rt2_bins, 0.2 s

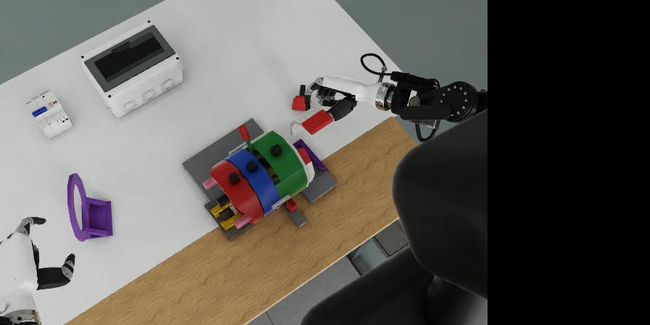R 471 -193 116, -4 98 -20, 97 8 23, 10, tips -109 119 150, -122 157 165, -106 114 121, -122 112 104, -143 110 95. L 413 359 297, 33 -77 -55, 93 16 34, 65, tips 47 98 186, 49 194 195, 52 125 145, 71 130 131, 93 133 126. Camera 27 244 1173, 36 -22 -91, -52 -85 0

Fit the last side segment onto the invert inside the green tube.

0 128 137 126 128 128 127 255 128 128 128 128 128 128 128 128 128 128 128 128 128 128 128 129 151 124 143 120 145 69 128 128 128 128 128 128 128 128 128 128 128 128 128 128 128
